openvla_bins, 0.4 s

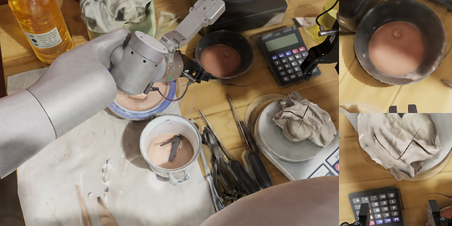R 293 -82 719, 1 48 88, -98 19 -9, 59. L 55 -102 819, 41 -11 91, 75 61 -26, 11. Camera 810, 0 -43 -90

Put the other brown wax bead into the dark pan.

128 128 128 128 128 128 215 167 103 171 138 134 114 0
